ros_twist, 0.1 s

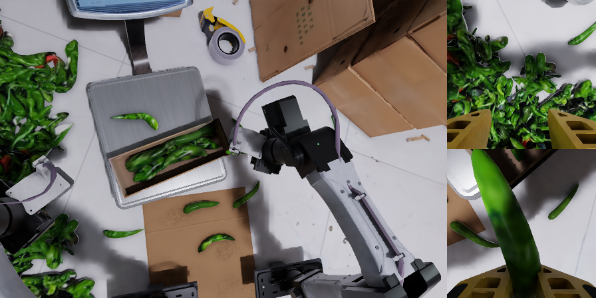R 360 -82 206, 7 3 -100, 94 -35 5, 13. L 278 397 266, -1 1 -100, -75 -67 0, 44. Camera 314 177 851, 9 -26 -96, -9 -96 25

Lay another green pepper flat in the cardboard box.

right_twist: {linear: {x: 0.007, y: 0.021, z: -0.003}, angular: {x: -0.04, y: 0.00, z: 0.12}}
right_gripper: {position: 0.008}
left_twist: {linear: {x: 0.000, y: 0.000, z: 0.000}, angular: {x: 0.00, y: 0.00, z: 0.00}}
left_gripper: {position: 0.044}
